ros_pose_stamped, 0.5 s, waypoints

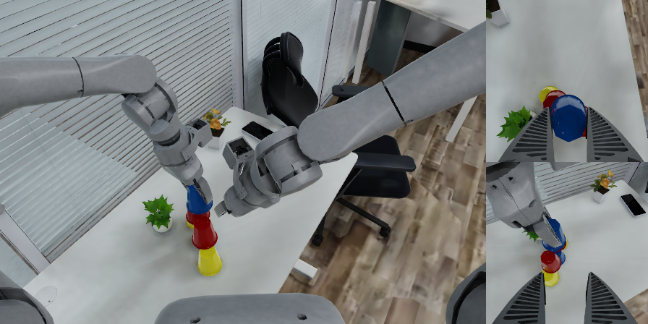R 428 23 275, 44 25 -86, 50 -87 0, 71. L 519 117 214, 17 -14 -98, -65 -76 0, 59. Camera -56 3 899, 71 -1 -71, -2 -100 -2
right_pose: {position: {x: 0.4281, y: 0.0226, z: 0.2745}, orientation: {x: -0.932, y: -0.250, z: -0.252, w: 0.068}}
right_gripper: {position: 0.0713}
left_pose: {position: {x: 0.5192, y: 0.1167, z: 0.2142}, orientation: {x: 0.932, y: -0.344, z: 0.103, w: 0.038}}
left_gripper: {position: 0.0592}

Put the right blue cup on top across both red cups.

right_pose: {position: {x: 0.4283, y: 0.0228, z: 0.2746}, orientation: {x: -0.932, y: -0.249, z: -0.253, w: 0.069}}
right_gripper: {position: 0.0715}
left_pose: {position: {x: 0.5093, y: 0.1190, z: 0.2007}, orientation: {x: 0.933, y: -0.344, z: 0.104, w: 0.038}}
left_gripper: {position: 0.0564}
